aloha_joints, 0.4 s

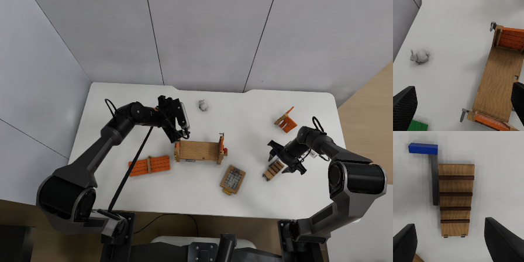R joints -4 101 -48 12 48 33, 250 -287 58, -13 17 -98, -70 -72 -3, 62. L joints -17 88 -65 -38 43 77, 342 95 237, 32 -57 -76, -93 -34 -14, 92. Camera -32 36 968, 42 1 -91, 4 -100 1
[-0.305, 1.534, -1.127, -0.665, 0.758, 1.347, 0.92, -0.068, 1.761, -0.834, 0.205, 0.835, 0.571, 0.62]

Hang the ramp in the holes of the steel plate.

[-0.305, 1.534, -1.127, -0.665, 0.758, 1.347, 0.92, -0.075, 1.804, -0.822, 0.266, 0.864, 0.558, 0.63]
